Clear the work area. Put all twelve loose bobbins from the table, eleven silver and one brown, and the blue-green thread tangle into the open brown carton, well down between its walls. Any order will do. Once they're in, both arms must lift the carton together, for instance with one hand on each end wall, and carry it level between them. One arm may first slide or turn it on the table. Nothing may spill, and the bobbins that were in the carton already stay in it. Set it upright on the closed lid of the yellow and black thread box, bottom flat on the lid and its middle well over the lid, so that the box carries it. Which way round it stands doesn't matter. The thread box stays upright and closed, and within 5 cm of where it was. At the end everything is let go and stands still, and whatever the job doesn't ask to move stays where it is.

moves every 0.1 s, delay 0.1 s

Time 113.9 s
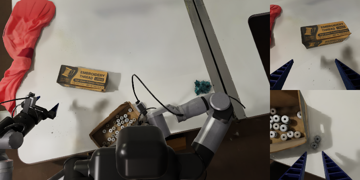C574 R519791290484595526582499557037e589710291 L395752310528560575594501465104e385715194

R502515497501502501500
R504513495
R502510497499501500500
R502510499500502501500
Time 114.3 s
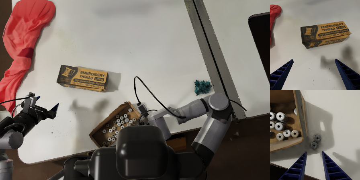C574 R519795290483595528583499555037e590714290 L395752310528560575594501465104e385715194

R502511498e502513497
R502508498e501511498
R501507499500501500500
R500507501
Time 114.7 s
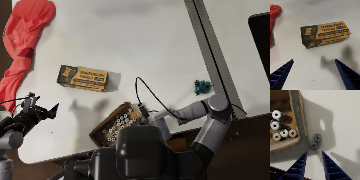C574 R519798290482594528584500554037e591716289 L395752310528560575594501465104e385715194

R502509499
R502507500
R501504499
R500502499
